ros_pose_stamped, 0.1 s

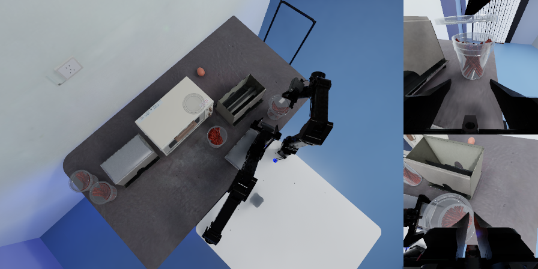R 209 -483 159, 57 21 -80, 29 -96 -5, 10. L 169 -357 53, 24 -90 -36, -97 -25 0, 87. Camera 154 203 1314, 18 -19 -96, -72 -69 0
right_pose: {position: {x: 0.2090, y: -0.4833, z: 0.1594}, orientation: {x: -0.939, y: -0.131, z: -0.311, w: 0.070}}
right_gripper: {position: 0.0099}
left_pose: {position: {x: 0.1689, y: -0.3575, z: 0.0531}, orientation: {x: 0.651, y: -0.504, z: 0.450, w: 0.347}}
left_gripper: {position: 0.0869}

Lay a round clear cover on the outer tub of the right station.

right_pose: {position: {x: 0.2106, y: -0.4897, z: 0.1671}, orientation: {x: -0.930, y: -0.142, z: -0.335, w: 0.054}}
right_gripper: {position: 0.0000}
left_pose: {position: {x: 0.1683, y: -0.3595, z: 0.0411}, orientation: {x: 0.653, y: -0.508, z: 0.446, w: 0.342}}
left_gripper: {position: 0.0874}
